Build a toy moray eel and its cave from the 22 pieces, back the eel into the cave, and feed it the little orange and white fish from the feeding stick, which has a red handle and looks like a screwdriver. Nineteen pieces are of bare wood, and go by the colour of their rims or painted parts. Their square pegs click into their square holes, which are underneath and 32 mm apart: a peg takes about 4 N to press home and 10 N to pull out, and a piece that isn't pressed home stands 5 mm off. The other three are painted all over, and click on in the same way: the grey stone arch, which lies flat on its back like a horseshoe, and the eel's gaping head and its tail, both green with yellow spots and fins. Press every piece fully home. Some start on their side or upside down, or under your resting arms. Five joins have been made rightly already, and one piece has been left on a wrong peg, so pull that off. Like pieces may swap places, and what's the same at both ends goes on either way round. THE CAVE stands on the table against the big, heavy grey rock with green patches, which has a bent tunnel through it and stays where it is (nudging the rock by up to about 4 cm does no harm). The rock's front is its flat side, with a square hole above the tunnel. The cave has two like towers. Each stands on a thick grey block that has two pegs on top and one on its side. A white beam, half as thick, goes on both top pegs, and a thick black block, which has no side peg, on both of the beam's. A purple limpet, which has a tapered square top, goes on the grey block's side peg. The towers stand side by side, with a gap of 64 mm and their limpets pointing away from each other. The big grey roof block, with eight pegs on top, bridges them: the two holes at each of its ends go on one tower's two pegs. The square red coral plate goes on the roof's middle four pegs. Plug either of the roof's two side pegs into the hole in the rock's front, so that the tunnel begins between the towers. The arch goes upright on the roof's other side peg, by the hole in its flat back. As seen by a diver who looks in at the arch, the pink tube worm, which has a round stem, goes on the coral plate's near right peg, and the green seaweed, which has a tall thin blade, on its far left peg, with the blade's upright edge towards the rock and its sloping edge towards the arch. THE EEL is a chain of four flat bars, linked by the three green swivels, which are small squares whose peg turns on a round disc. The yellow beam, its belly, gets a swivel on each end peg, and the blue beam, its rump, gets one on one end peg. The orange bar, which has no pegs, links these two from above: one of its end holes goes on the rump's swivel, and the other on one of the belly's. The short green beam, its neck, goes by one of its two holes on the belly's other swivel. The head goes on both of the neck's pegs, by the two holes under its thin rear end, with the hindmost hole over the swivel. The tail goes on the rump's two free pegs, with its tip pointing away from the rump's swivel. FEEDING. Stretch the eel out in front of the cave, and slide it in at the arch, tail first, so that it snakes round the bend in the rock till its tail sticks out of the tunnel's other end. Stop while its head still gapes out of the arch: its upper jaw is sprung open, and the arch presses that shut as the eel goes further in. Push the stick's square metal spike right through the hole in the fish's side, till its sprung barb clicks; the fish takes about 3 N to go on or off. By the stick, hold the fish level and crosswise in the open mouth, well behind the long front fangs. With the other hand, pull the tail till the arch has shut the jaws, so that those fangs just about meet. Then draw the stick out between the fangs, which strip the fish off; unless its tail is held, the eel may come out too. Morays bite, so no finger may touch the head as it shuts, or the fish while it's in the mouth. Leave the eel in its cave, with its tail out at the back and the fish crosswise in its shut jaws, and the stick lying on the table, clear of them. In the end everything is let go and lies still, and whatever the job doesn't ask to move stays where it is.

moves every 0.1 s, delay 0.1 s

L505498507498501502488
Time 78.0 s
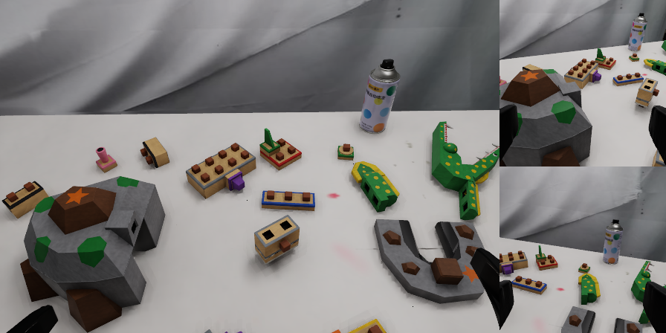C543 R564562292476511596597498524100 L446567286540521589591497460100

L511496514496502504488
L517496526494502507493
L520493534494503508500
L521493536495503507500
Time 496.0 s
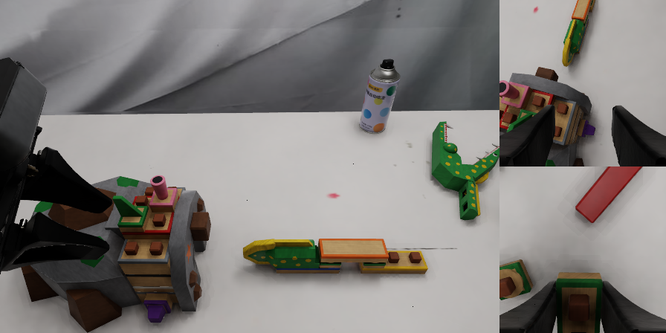C543 R617603323497600501593502537031 L467558296560576524524512404043

R474495489501484499490
R480497492501487499490
R484498494501489499490
R486499495501490499490
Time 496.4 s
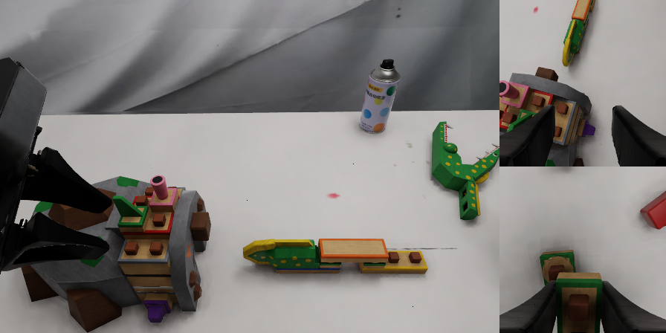C543 R608602319497600500585503553031 L467558296560576524524512404043

R489499496501492500490
R491499497501493500490
R495502498501495500490
R497504500501497499490
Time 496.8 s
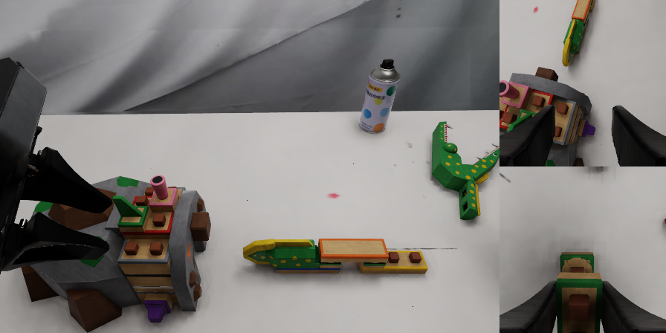C543 R605603316497600499580503560031 L467558296560576524524512404043

R499506501
R499506501
R499504501
R499503500
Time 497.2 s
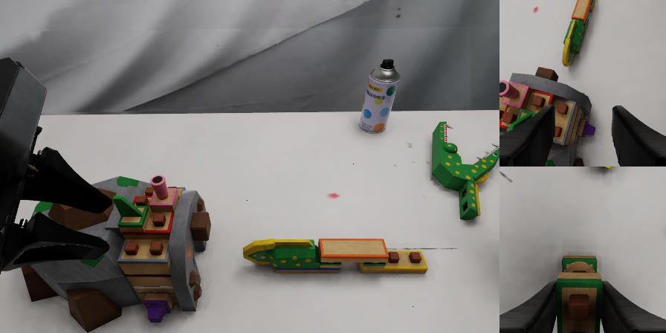C543 R604604317497600501579502561031 L467558296560576524524512404043

hold
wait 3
R500503500
R500504500
R500504500
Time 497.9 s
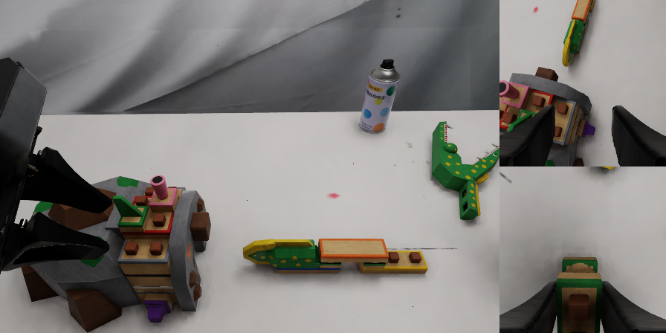C543 R604605317498600501579501561031 L467558296560576524524512404043

R500504500
R500503500
R500503500
R500503499
